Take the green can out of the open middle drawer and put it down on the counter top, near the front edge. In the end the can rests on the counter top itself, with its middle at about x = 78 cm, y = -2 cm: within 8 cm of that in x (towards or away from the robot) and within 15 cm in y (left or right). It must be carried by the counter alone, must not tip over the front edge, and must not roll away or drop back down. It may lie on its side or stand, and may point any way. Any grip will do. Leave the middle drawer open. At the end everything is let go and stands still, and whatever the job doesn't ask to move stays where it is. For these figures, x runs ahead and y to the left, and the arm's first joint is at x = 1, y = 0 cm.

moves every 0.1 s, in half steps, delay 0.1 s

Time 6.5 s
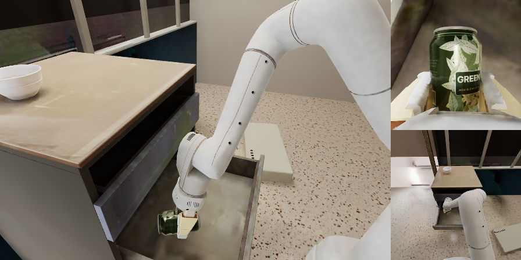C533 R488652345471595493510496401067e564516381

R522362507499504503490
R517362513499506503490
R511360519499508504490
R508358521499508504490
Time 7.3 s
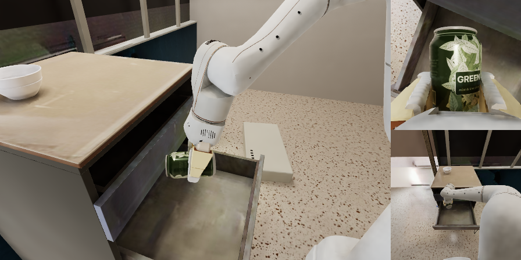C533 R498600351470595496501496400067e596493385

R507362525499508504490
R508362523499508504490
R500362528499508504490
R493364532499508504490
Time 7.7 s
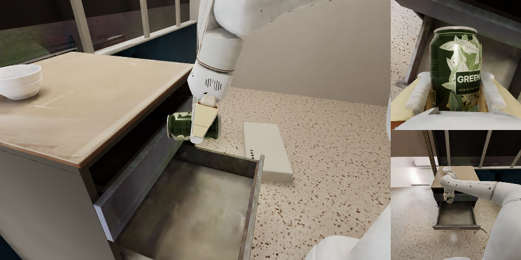C533 R500571357470595498495496400067e607487384

R468376541499506504490
R450388550499506503490
R425420562499506503490
R407448566499506503490
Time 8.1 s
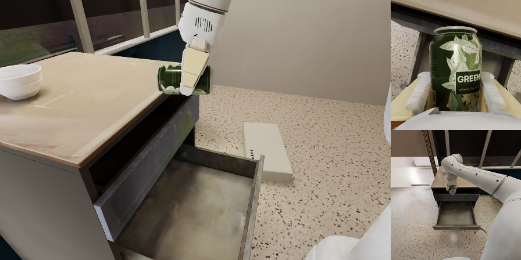C533 R493547368469595500490496401067e605487383

R397478567
R390494566
R398514559
R406526551
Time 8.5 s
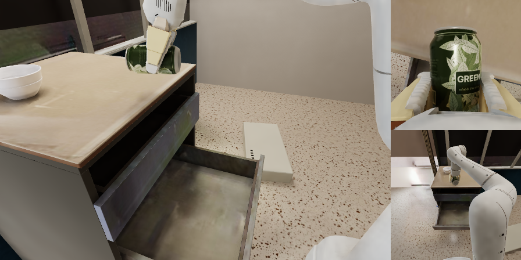C533 R476542380468595500488496401067e588494382

R428538537e422546478
R444546527e442536481
R462544518
R474540511
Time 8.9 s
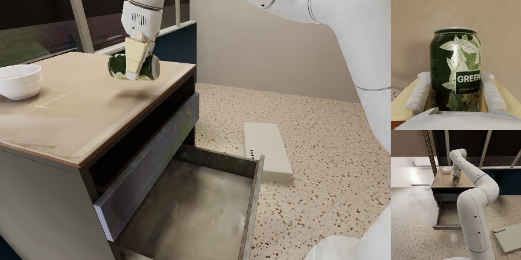C533 R460551389469595500488496401067e571505379

R486528507
R494518506
R497508503
Re501494491
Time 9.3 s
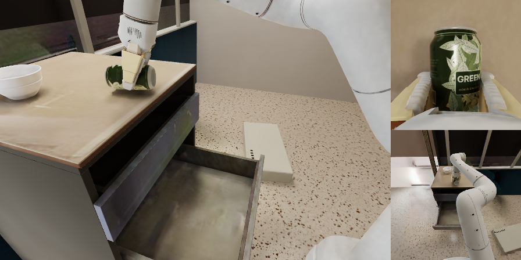C533 R457556390469595500488496401067e569507379

R499496503e501492491
R500492500
R499490496
R497490499
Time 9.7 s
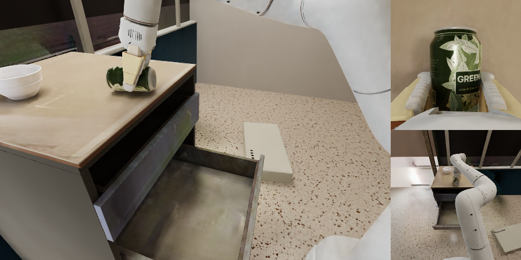C533 R458557391469595500487496401067e569507378

R498492501
R500496500
hold
hold
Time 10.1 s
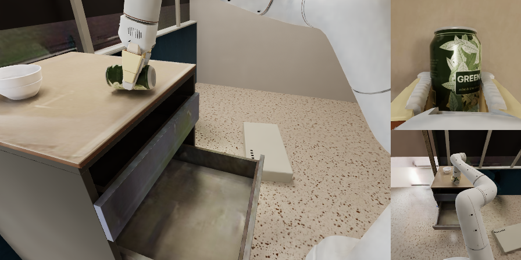C533 R457556391468595500488496401067e569506378

R499504498
R500508500
R500512500
R500508500
R501508502
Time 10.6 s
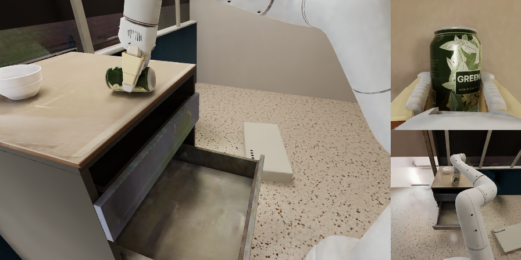C533 R457558390468595500488496401067e569506378

R501510504
R501512504
R504510505e502492493
R504514505e501492491
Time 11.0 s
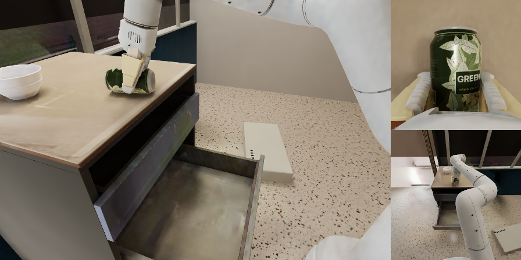C533 R457558390467595499488495401067e570506378

R503518503
R500500500500500500490
hold
hold
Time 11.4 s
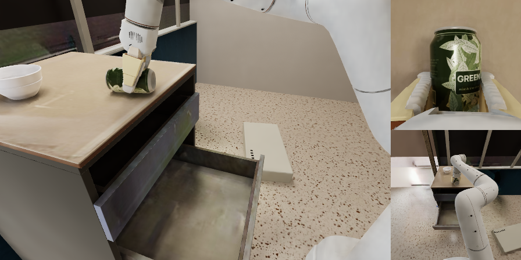C533 R457558390467594500488495401067e570504377

hold
R500504500500500500540
R500504500500500500540
R500504500500500500540
R502504499500500500523
